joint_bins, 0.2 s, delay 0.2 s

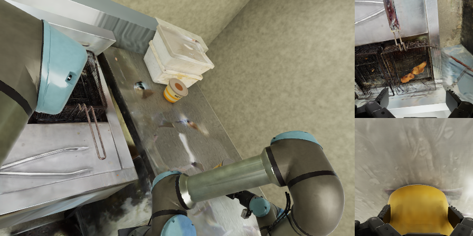R joints -13 -67 118 -129 -47 -108, 204 -769 50, 70 1 -71, -1 100 0, 88. L joints 73 -126 112 -104 -82 -15, 380 311 418, 47 1 -88, -3 100 0, 88. Camera -49 207 776, 53 -61 -58, -23 -77 60

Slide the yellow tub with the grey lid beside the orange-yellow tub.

142 132 127 112 130 148 255 128 128 128 128 128 128 255
